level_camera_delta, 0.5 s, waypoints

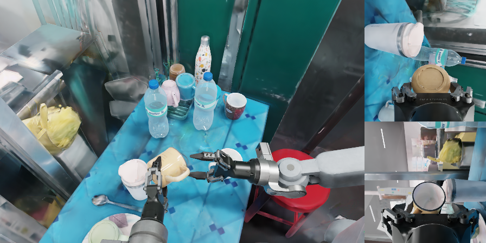R 18 577 311, -99 -9 5, -9 100 1, 101. L -52 571 294, 6 35 94, -14 -93 35, 79. Camera 780, 0 78 63, 100 0 0

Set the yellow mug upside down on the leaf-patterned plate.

R506406585545476477501 L491509438483508530458
